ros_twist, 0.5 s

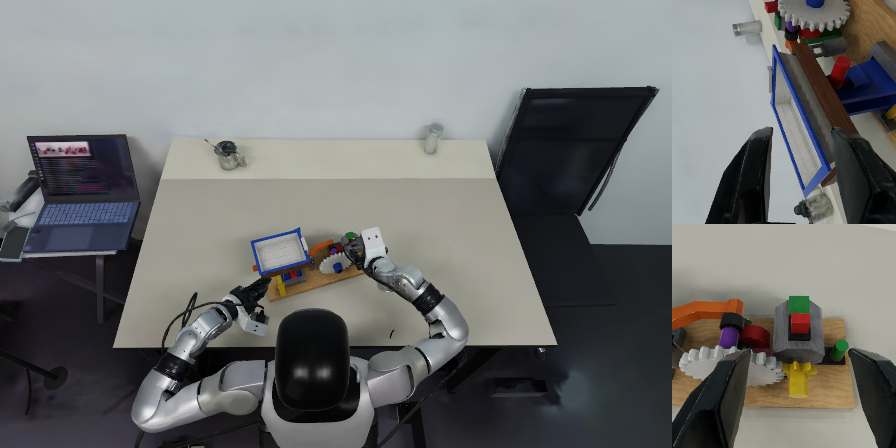R 372 -111 166, 78 28 -56, 33 -94 0, 54. L 252 130 185, 72 -60 -35, -17 34 -92, 30. Camera -180 -18 1068, 57 -2 -82, 0 -100 2

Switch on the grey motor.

right_twist: {linear: {x: 0.000, y: -0.001, z: 0.000}, angular: {x: 0.00, y: 0.00, z: 0.00}}
right_gripper: {position: 0.055}
left_twist: {linear: {x: 0.000, y: 0.000, z: 0.000}, angular: {x: 0.00, y: 0.00, z: 0.00}}
left_gripper: {position: 0.031}
